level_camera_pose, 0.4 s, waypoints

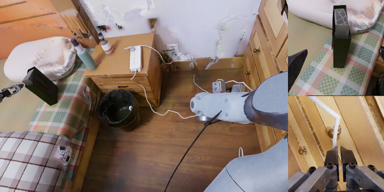R 328 719 362, 83 53 18, 55 -70 -46, 5. L -783 459 468, -29 53 80, 94 0 34, 101. Camera 1186, -21 81 55, 97 26 0
R582680340583553518555430454005 L304615367471553580594500534101

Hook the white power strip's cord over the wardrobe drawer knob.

R601690338582555516553436444000 L304615367471553580594500533101
